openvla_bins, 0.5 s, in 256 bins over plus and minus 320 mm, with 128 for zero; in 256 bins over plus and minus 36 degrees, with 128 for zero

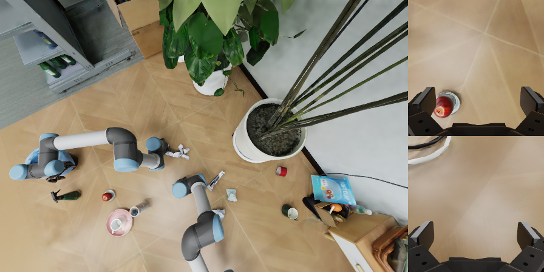R 111 1070 1063, -34 52 78, -89 -44 -9, 85. L -901 238 1043, 0 22 98, 59 -79 18, 85. Camera 1437, 0 -22 -97

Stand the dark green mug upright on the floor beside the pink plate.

198 99 137 129 109 41 255 128 128 128 128 128 128 255
